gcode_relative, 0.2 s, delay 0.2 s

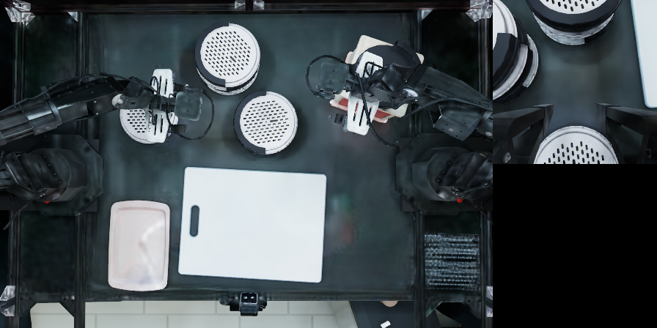R 159 -191 145, 8 33 -94, -97 23 0, 60. L 144 146 86, -2 -44 -90, -99 11 -3, 49. Camera 2 -5 867, 3 1 -100, 0 -100 -1

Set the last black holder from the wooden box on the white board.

T1 G91 G1 X15.0 Y-23.5 Z3.8 A-1.4 B0.6 C-4.3 S60.7
T2 G91 G1 X4.8 Y26.7 Z-5.2 A0.2 B-0.1 C-1.1 S50.1
